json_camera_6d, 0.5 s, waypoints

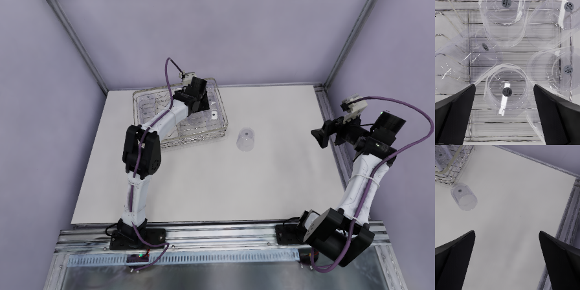R 363 -63 803, -43 -54 73, 89 -41 21, 90. L -110 -173 1068, -15 -29 95, 98 -19 9, 80. Camera 947, -2 -51 -86
{"right": {"position": [0.363, -0.063, 0.803], "rotation": [-0.183, -0.734, -0.654, 0.886, -0.412, 0.214], "gripper": 0.090}, "left": {"position": [-0.110, -0.173, 1.068], "rotation": [-0.154, -0.939, -0.308, 0.977, -0.191, 0.095], "gripper": 0.080}}

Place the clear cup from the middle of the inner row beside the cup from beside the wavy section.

{"right": {"position": [0.362, -0.063, 0.803], "rotation": [-0.183, -0.734, -0.654, 0.885, -0.412, 0.214], "gripper": 0.090}, "left": {"position": [-0.108, -0.168, 1.078], "rotation": [-0.173, -0.925, -0.338, 0.972, -0.216, 0.095], "gripper": 0.080}}
